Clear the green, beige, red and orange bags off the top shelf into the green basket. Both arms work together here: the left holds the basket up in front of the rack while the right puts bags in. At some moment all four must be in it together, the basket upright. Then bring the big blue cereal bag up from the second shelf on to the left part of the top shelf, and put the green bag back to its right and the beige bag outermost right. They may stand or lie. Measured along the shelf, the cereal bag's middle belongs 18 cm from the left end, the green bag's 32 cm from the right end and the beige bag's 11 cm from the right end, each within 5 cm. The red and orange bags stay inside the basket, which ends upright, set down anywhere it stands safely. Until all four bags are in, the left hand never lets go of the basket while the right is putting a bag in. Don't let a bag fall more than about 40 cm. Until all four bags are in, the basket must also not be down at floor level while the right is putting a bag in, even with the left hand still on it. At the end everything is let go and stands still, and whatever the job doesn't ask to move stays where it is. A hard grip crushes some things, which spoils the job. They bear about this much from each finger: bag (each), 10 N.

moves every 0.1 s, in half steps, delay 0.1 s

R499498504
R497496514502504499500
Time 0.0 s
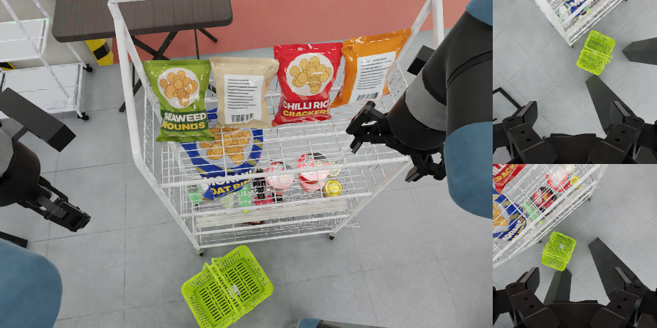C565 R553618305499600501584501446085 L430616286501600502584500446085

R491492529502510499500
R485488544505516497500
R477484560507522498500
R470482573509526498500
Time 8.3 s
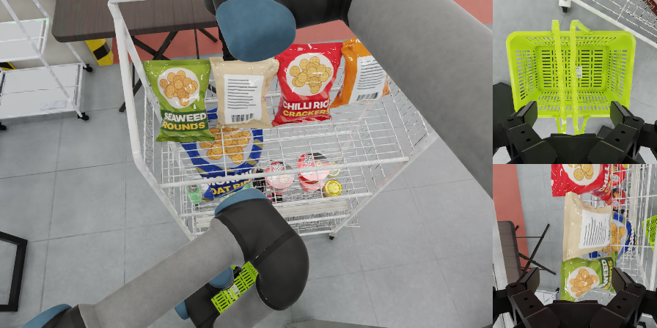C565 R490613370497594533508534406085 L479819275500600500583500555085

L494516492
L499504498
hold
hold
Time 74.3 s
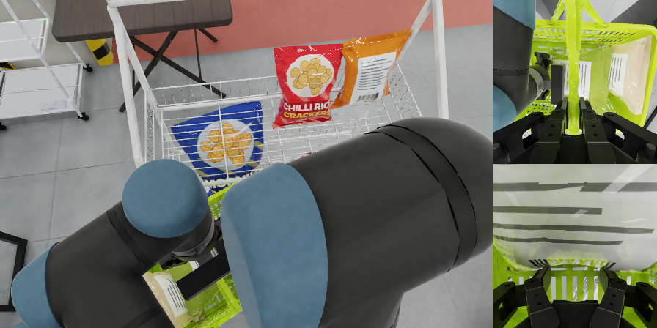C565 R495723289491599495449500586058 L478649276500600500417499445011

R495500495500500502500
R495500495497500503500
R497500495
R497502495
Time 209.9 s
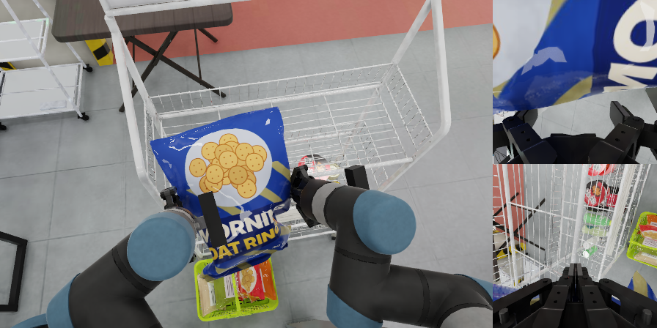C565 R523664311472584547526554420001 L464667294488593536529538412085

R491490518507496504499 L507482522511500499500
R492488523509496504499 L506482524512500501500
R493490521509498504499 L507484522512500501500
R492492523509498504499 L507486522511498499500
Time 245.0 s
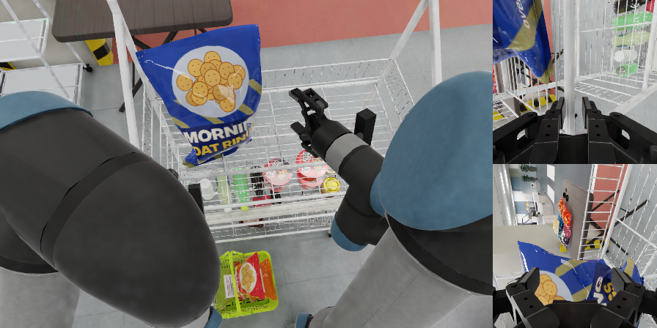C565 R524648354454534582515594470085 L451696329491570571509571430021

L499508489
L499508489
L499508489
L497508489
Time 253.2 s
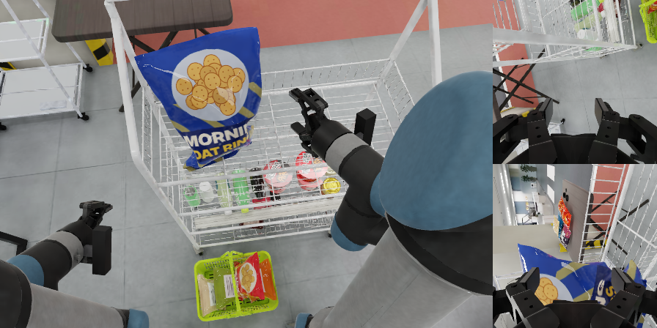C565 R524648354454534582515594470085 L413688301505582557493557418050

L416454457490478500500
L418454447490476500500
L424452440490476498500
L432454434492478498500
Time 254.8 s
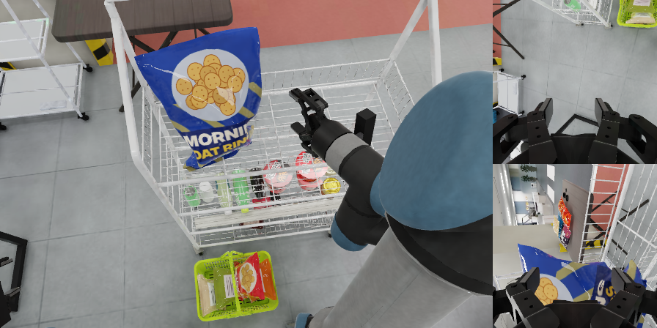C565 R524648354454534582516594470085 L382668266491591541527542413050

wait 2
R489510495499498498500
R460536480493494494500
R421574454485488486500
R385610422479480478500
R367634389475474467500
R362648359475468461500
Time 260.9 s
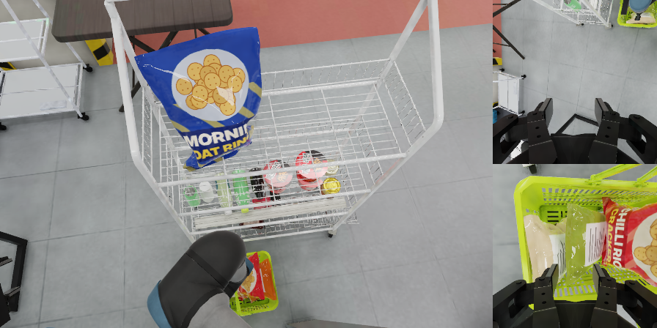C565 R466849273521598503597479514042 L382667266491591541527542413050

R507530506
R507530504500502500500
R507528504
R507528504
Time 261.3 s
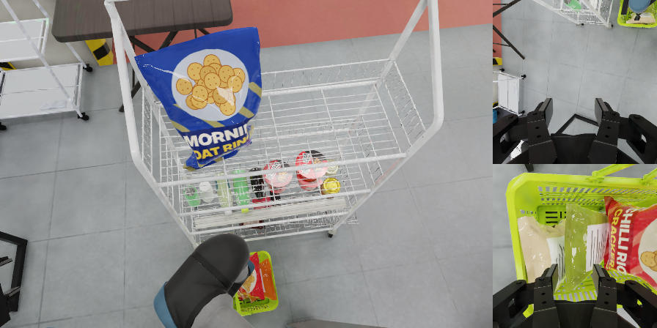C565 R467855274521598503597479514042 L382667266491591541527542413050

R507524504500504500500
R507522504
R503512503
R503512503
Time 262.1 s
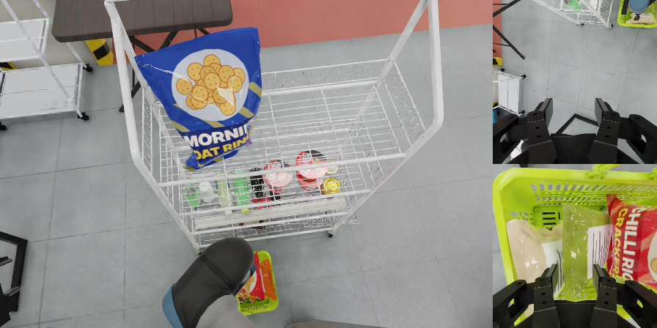C565 R468862275521598502597479512042 L382667266491591541527542413050

R503512503
R503510503
R503510503
R503508503
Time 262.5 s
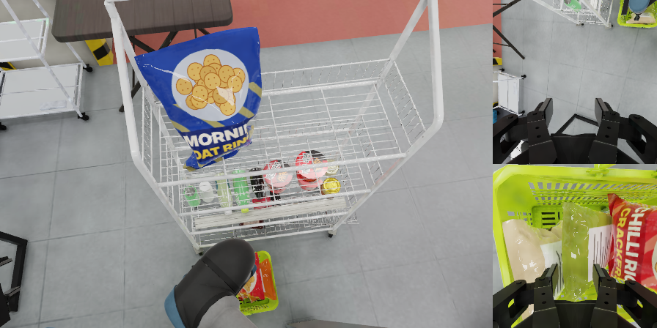C565 R469864275521598502597479512042 L382667266491591541527542413050

R503508503
R503506503
R501504502
R501504502
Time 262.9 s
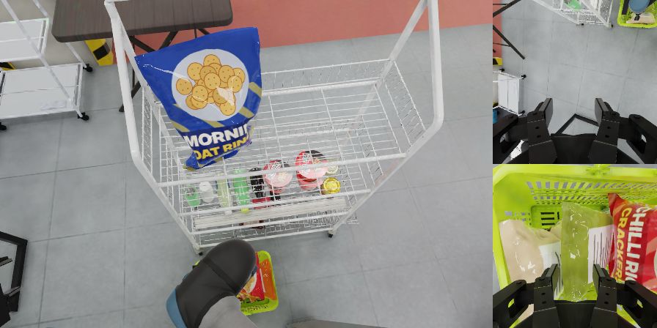C565 R469865275521598502597479512042 L382667266491591541527542413051

R501506502
R503506503
R501506502500502500500
R501504502
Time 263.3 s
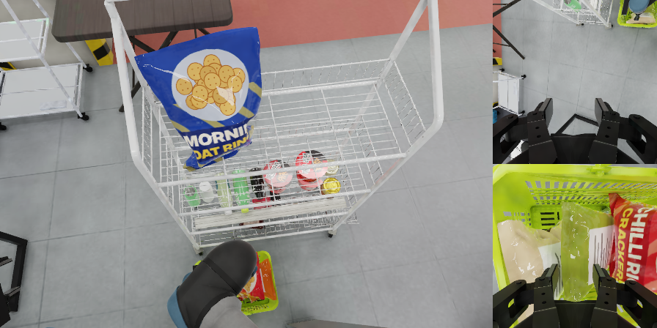C565 R469866275521598502597479512042 L382667266491591541527542413051

R501506502
R503506503
R503506503
R501506502
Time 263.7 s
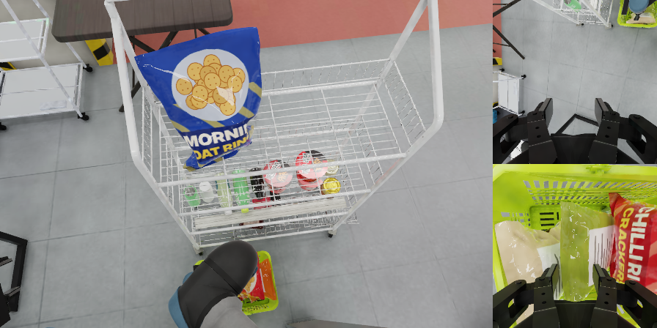C565 R469867275521598502597479511042 L382667266491591541527542413051

R501504502
hold
hold
hold
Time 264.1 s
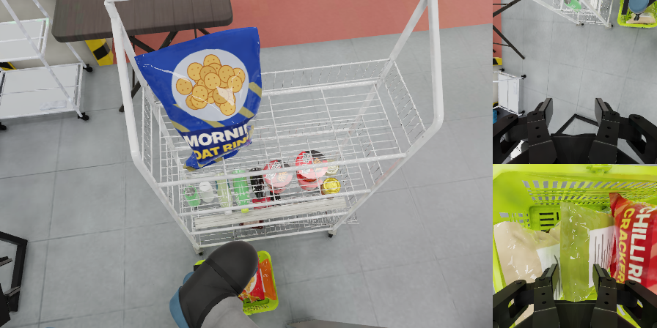C565 R469867275521598502597479511042 L382667266491591541527542413051

hold
R502508500
R502514500
R500518500
R500514500
R500514500
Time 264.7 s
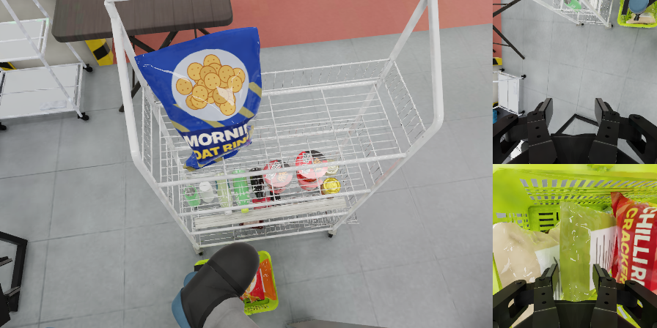C565 R470870275521598502597479511042 L382667266491591541527542413051

R502512500
R502512500
R502510500
R500510502
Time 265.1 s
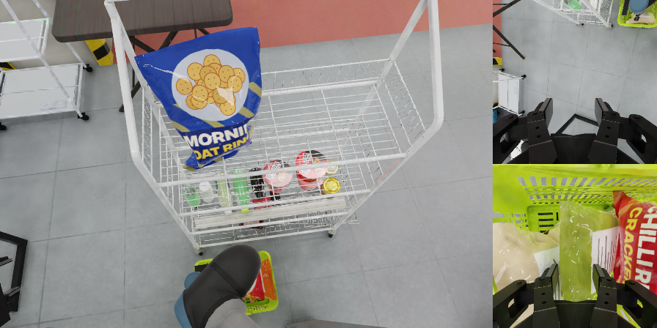C565 R470872275521598502597479511042 L382667266491591541527542413051

R500508502
R502506500
R504504501
R506504501
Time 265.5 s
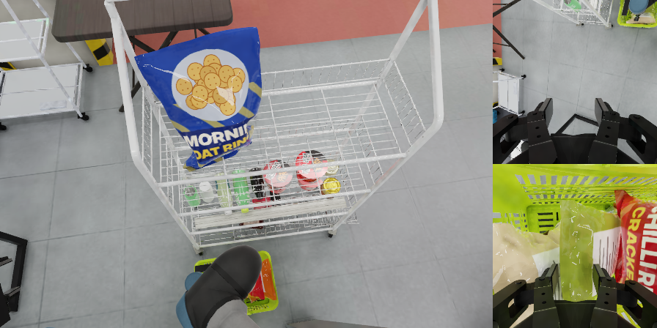C565 R470873275521598502597479511042 L382667266491591541527542413051

R503504503
R504504501
R503504503
R503504503
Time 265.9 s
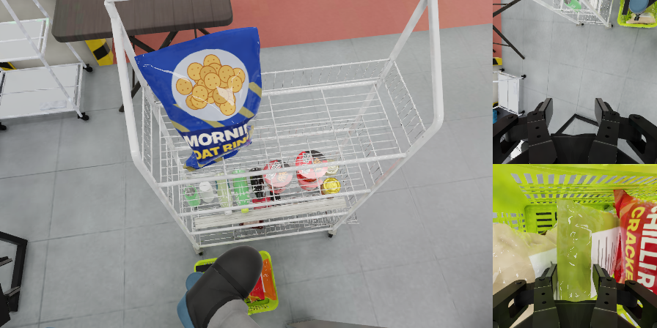C565 R471874275521598502597479511042 L382667266491591541527542413051

R501502502
R504502501
R504500501
R506502501
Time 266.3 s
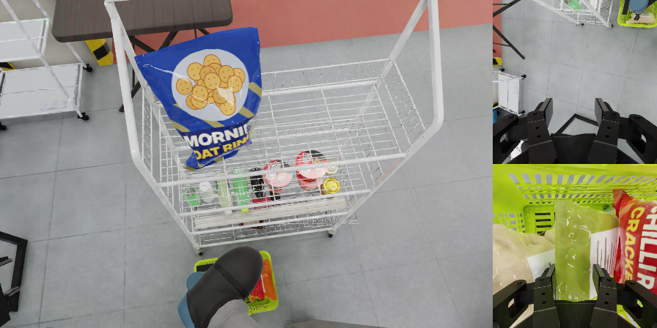C565 R471874276521598502597479511042 L382667266491591541527542413051

R506500501
R508502502
R506500501
R504500501
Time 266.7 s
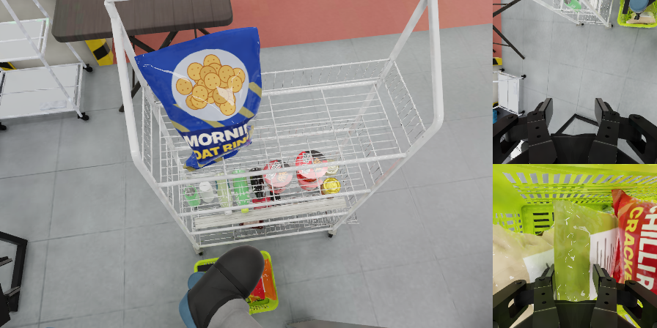C565 R472875276521598502597479511042 L382667266491591541527542413051

hold
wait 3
R506498501
R510496502500500498500
R512494503501500496500
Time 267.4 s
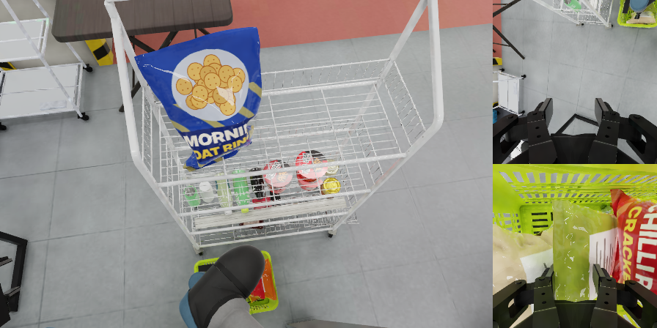C565 R473875276521598502597479511042 L382667266491591541527542413051

R509494504
R507494504501502496500
R507494504
R505494503501500496500
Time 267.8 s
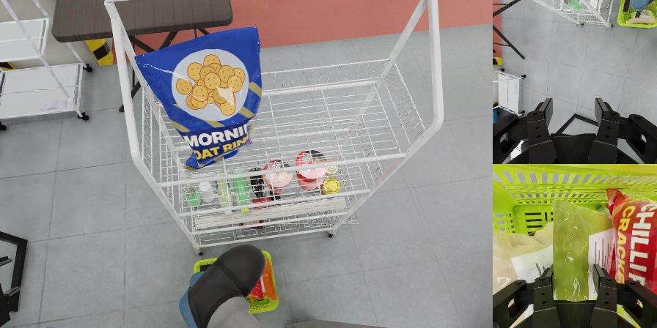C565 R476874276523597502597476511042 L382667266491591541527542413051

R505494503
R503494503
R503494503500500498500
R501496502
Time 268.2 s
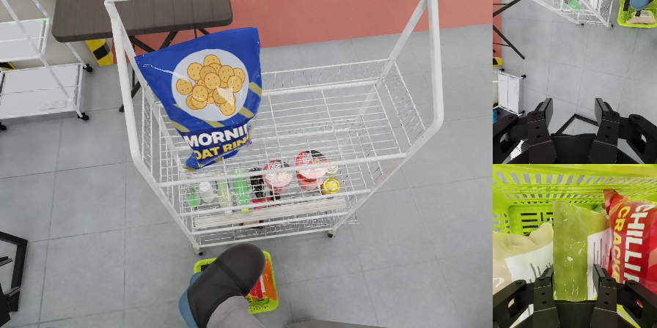C565 R477873276525597502596475511042 L382667266491591541527542413051

R501496502501500496500
R501496502
R501496502
R500496502
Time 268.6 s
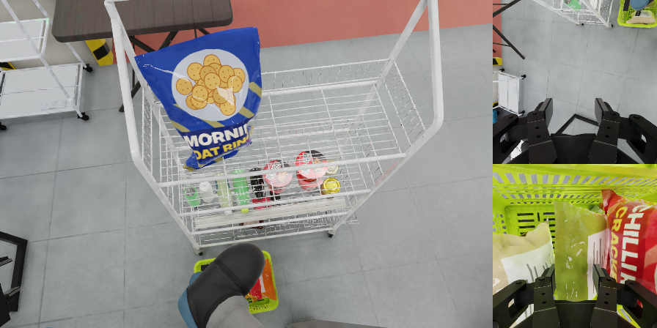C565 R478873276527596503596473511042 L382667266491591541527542413051

R500496502500500498500
R501494502
R503494503
R501494504500500498500
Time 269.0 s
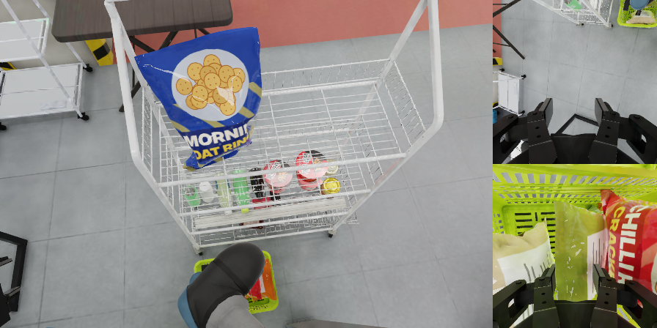C565 R479873276528596503595472511042 L382667266491591541527542413051

R501496504
R501496504
R497496503
R497496503
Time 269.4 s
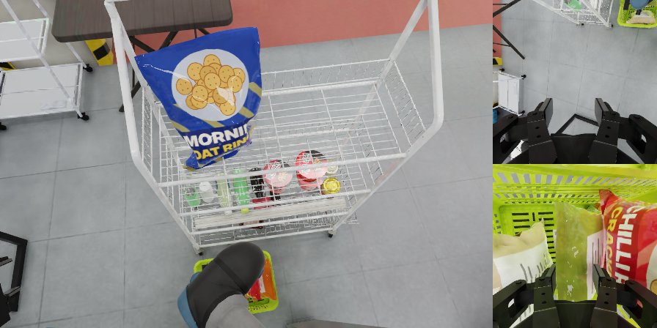C565 R480872276529596503595471511042 L382667266491591541527542413051

R495498503
R496498501
R498498501
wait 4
R500500502501500494500
R501502502501500488500
R503502505502500484500
R505502503501500486500
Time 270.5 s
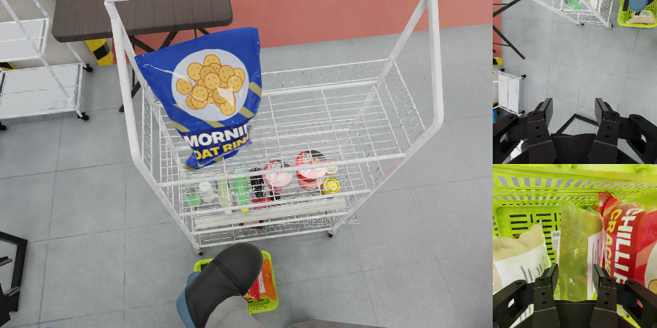C565 R479872277533594503594467510042 L382667266491591541527542413051

R508504502501500486500
R508506500501500486500
R509508498501500488500
R509506498500500490500
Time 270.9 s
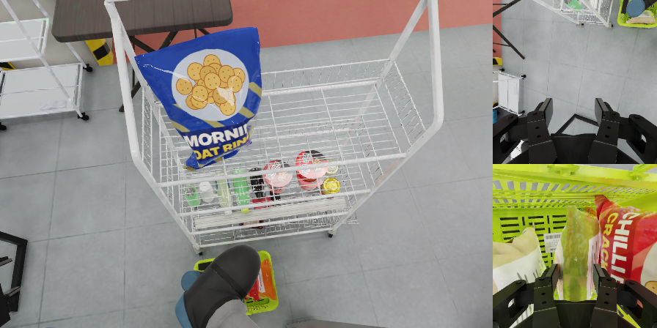C565 R480872279542591505590458510042 L382667266491591541527542413051

R509506496499500494500
R509506496
R509508496
R509508496
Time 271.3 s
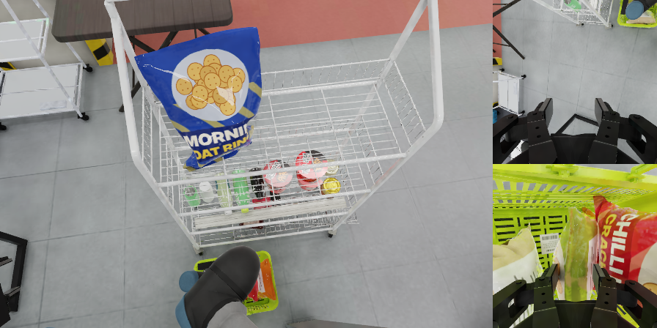C565 R480872279544590505589456510042 L382667266491591541527542413051

R511508499500500502500
R511508499
R511508499
R512508495
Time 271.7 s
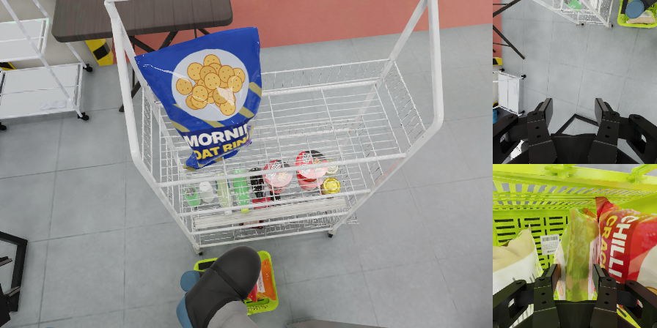C565 R481873279543590505590457510042 L382667266491591541527542413051

R511508497
R511508497
R513508499498500501500
R513508499
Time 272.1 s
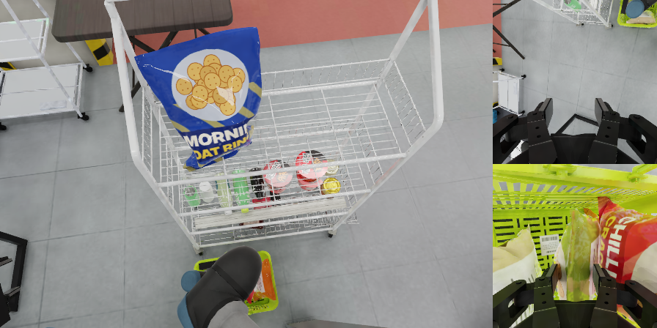C565 R481873280543590505590457510042 L382667266491591541527542413051

R511508497
R510506494
R510506494
R507504496
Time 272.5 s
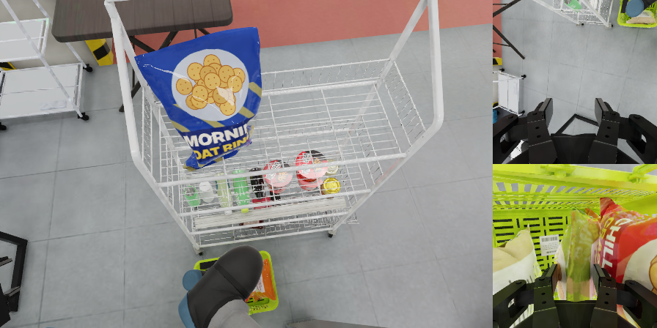C565 R482874280542591505590458510042 L382667266491591541527542413051

R507504496
R505502497
R505502497
hold
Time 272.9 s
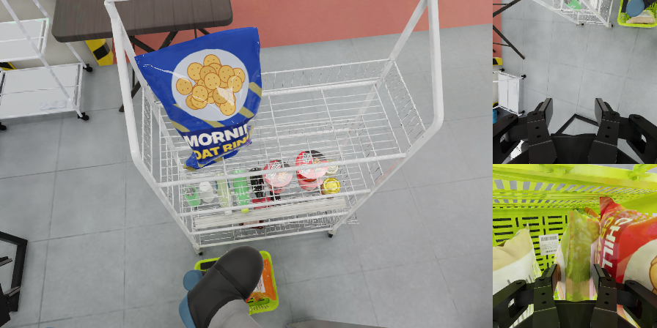C565 R483874279542591504590458510042 L382667266491591541527542413051

hold
hold
hold
R500502498
R501502496
R503504497
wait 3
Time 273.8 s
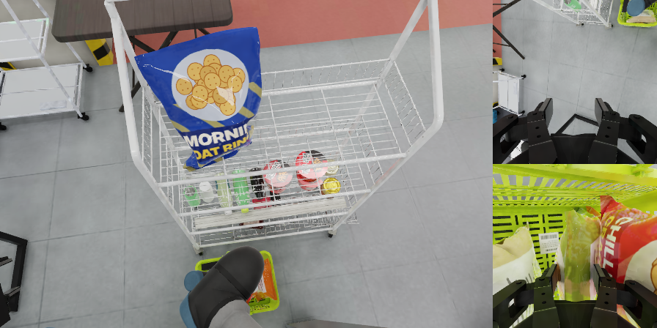C565 R483875279542591504590458510042 L382667266491591541527542413051

hold
hold
R498500500
R499502498
R501504496
R501504496
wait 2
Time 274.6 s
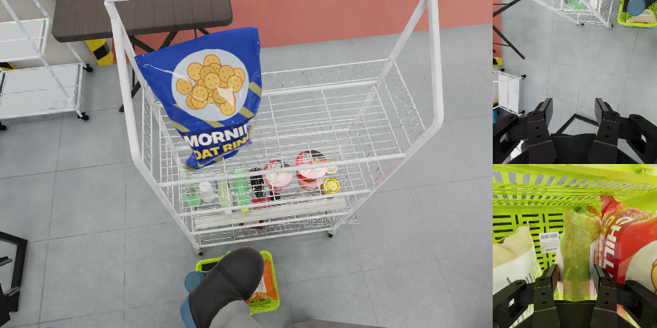C565 R484875278542591504590458510042 L382667266491591541527542413051

hold
hold
R499500498
R501502496
R501502494
R503502497
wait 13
R498496500
R496492499501500502500
R492488500501500506500
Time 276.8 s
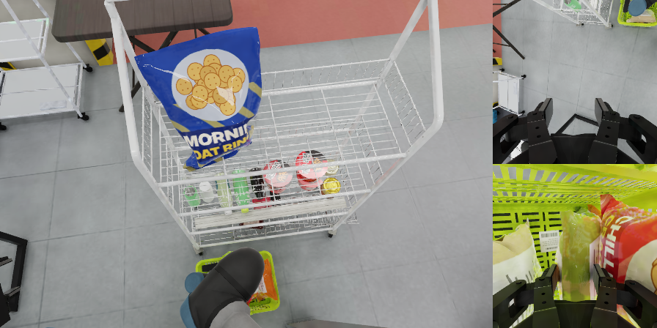C565 R484875277542591504590458510042 L382667266491591541527542413051

R485486501500500508500
R481484503500500510500
R478486505499500512500
R478486505501500515500
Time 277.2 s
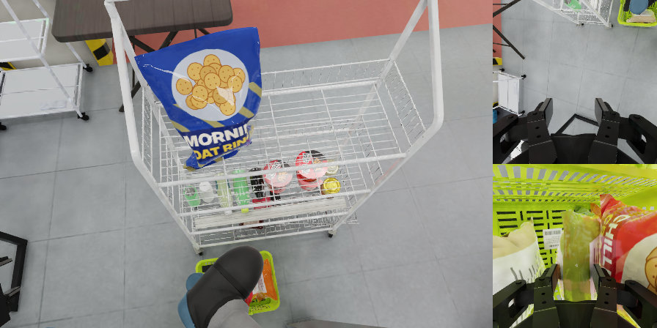C565 R483874276538592504592462510042 L382667266491591541527542413051

R476488504499500514500
R480488505499500512500
R484492508500500510500
R488492507501500506500
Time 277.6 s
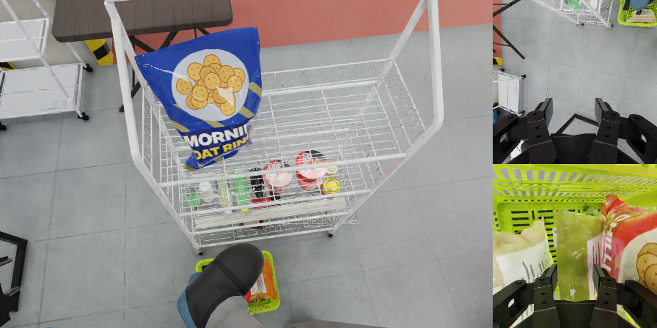C565 R480872276531595502595469511042 L382667266491591541527542413051

R486494507501500506500
R486494507501500506500
R486494507501500506500
R488494507501500506500
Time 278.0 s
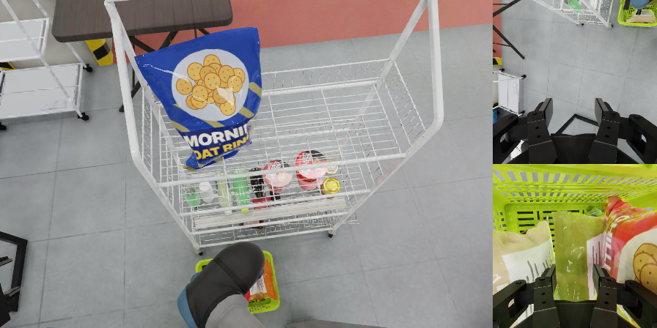C565 R479872276527596502596473511042 L382667266491591541527542413051

R488494507501500506500
R486494507500502508500
R486494505501502506500
R488494507
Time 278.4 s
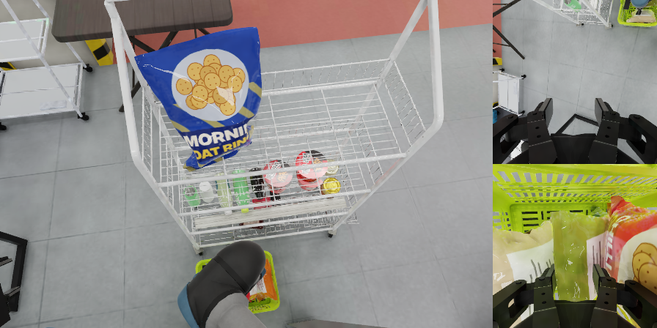C565 R478872276524597502597476511042 L382667266491591541527542413051

R492494508
R492494508
R492494508
R492496506
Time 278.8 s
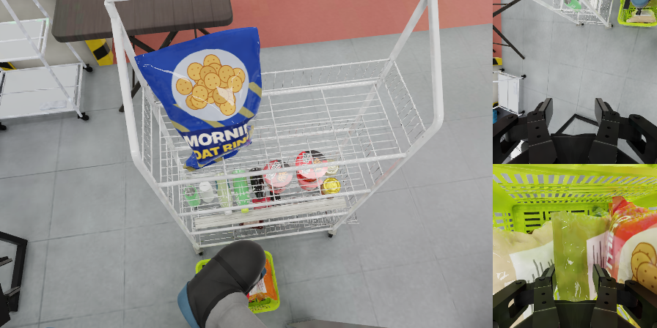C565 R478871276523597502597477510042 L382667266491591541527542413051

R497498503
hold
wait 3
R502500500501498494500
R506502501501498486500
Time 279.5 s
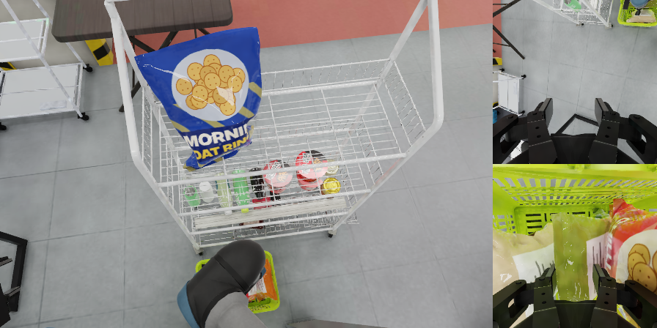C565 R477871276523597502597477510042 L382667266491591541527542413051

R506502501503498480500
R508502502503498480500
R509502498503498480500
R511504497503498480500
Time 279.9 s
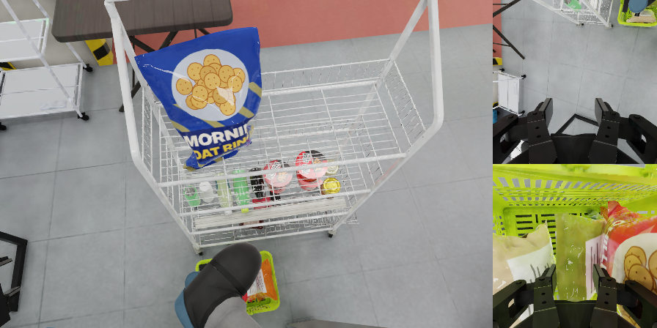C565 R478871277534594504593466511042 L382667266491591541527542413051

R512506495501498480500
R512506495501496480500
R512508495502496484500
R512508495501498488500
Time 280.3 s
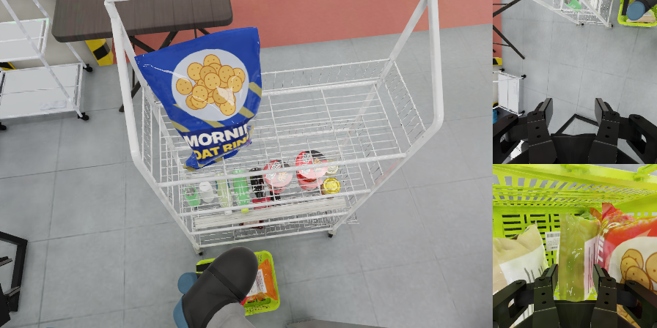C565 R479871278545589506589455512042 L382667266491591541527542413051

R512510495500498492500
R510508494500498492500
R508510492
R508510492
